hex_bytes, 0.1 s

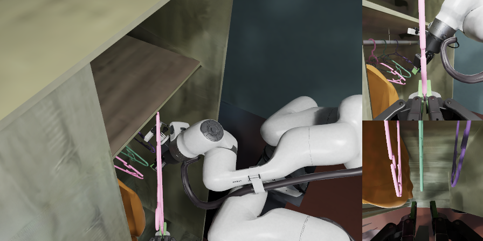R -88 1002 711, -52 82 25, 47 4 88, 26. L -54 963 451, -1 -20 98, 100 0 1, 7. Camera 1373, 0 74 68, 100 0 0

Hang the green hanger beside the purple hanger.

8327F985B7EC7FC803B537F67FF7F68058037F8FFE
